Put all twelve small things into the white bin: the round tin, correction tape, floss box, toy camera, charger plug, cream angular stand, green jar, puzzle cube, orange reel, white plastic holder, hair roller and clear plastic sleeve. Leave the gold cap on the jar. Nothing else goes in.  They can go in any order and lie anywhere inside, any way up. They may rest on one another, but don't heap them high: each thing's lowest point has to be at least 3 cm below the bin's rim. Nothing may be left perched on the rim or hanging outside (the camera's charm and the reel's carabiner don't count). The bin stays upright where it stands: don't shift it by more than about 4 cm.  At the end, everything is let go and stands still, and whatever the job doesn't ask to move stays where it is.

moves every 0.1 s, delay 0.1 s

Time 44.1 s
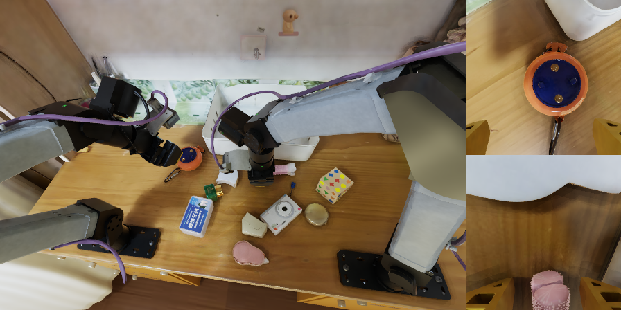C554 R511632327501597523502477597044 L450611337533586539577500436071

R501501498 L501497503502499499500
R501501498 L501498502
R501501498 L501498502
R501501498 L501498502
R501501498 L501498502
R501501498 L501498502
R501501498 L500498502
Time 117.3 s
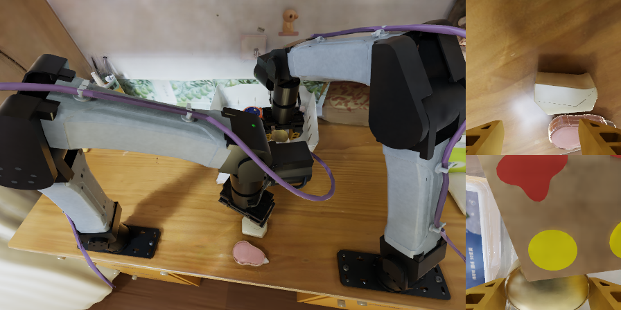C554 R527624349499600500600501499054 L500619292496600499583502444050

R503505502 L514494491500498497500
R502504502 L511493493500498497500
R502503501 L508493494500498497500
L507492494500499497500
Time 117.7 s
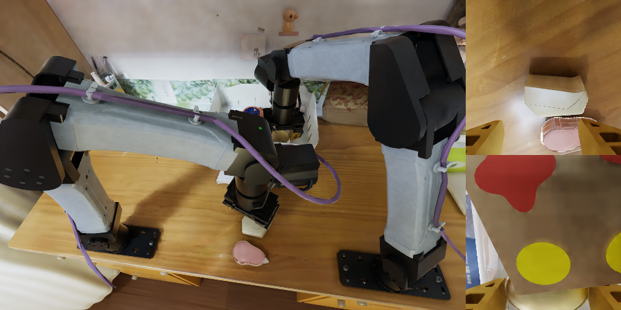C554 R527624349500600499600500498054 L502620291496600499584502445050

L507492495500499497500
L507492495500499497500
L508492494500499497500
L508492494500499497500
L508492495500499497500
L507492495500499497500
L507493494500499497500
L507493494500499497500
L507493494500499497500
L507493494500499497500
L507493495500499497500
L506493495
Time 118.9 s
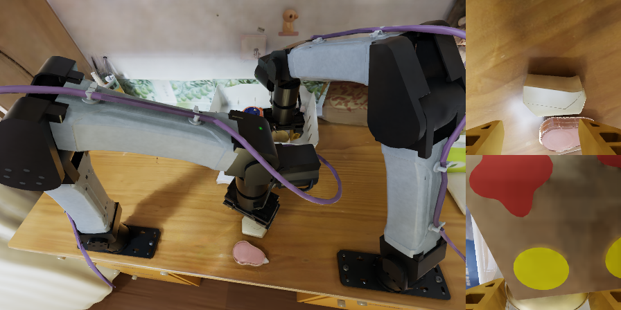C554 R528625349500600499600500498054 L503619291497600499584502446050

L504494497
L503495498
L503495498
L503495498
